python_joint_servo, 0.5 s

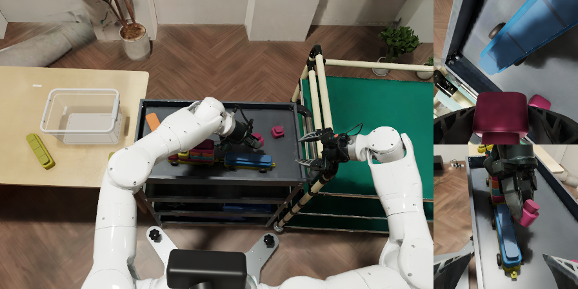R joints -9 -16 10 -76 50 7 77, 459 -285 296, 19 77 -61, 98 -21 4, 67. L joints -2 -83 23 -52 64 -44 22, 533 -150 209, 6 -68 -73, 69 55 -46, 42. Camera 8 -3 1199, 45 0 -89, 4 -100 3
right.servo_j([-0.162, -0.283, 0.182, -1.326, 0.867, 0.129, 1.352])
right.gripper.move(0.067)
left.servo_j([-0.035, -1.441, 0.394, -0.910, 1.125, -0.761, 0.375])
left.gripper.move(0.042)

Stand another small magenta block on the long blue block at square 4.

left.servo_j([-0.056, -1.524, 0.490, -0.906, 1.425, -0.531, 0.603])
left.gripper.move(0.000)
